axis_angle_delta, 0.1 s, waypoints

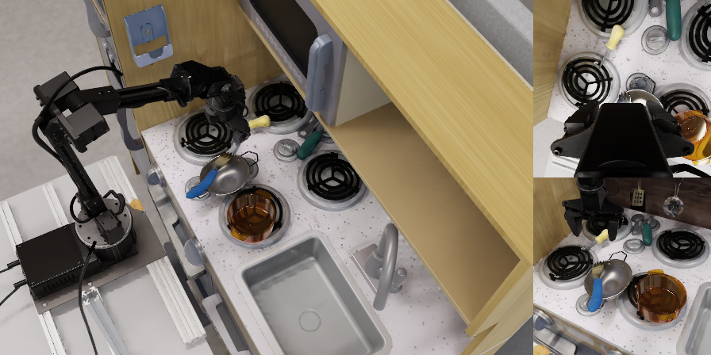R 264 64 123, 10 11 -99, 33 -94 -7, 56. Camera -6 -589 1078, 25 47 -85, 89 -46 1

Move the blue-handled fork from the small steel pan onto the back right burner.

position: -1.2 -0.6 -0.3; gripper: 4.5
